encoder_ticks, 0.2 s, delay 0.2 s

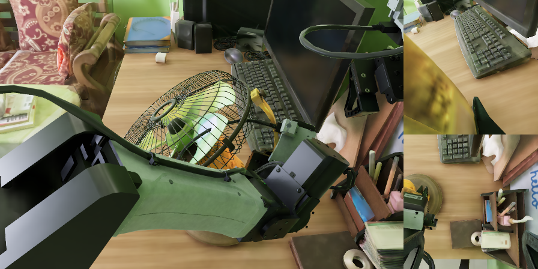R joints -13 78 98 -84 -7 -11, 277 -271 305, 45 2 -89, 1 -100 -2, 98. L joints -62 113 71 5 -50 -13, 347 -144 139, 92 -9 -38, -20 -94 -27, 8. Camera -53 -11 560, 74 -1 -67, -2 -100 -1
1899,2936,3168,1089,1969,1920,98,1344,3333,2861,2108,1474,1903,8

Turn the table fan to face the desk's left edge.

1899,2936,3168,1089,1969,1920,98,1363,3405,2988,1905,1332,1742,23
